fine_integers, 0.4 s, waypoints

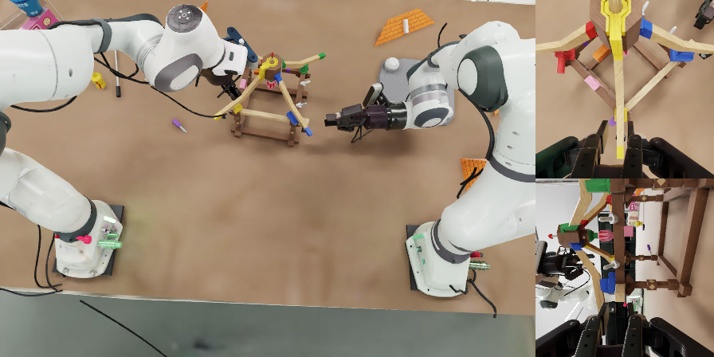R 341 -181 136, -13 99 1, 1 1 -100, 27. L 349 112 253, 16 -19 -97, -79 -62 -1, 27. Camera -262 -6 1205, 35 0 -94, 5 -100 2
34123,-18092,13583,-15556,-1155,910,2729,34870,11248,25281,27151,-13213,3462,2724

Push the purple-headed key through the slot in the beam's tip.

33961,-18431,13752,-15549,-1187,950,2786,34858,11365,25593,27118,-13225,3413,2767
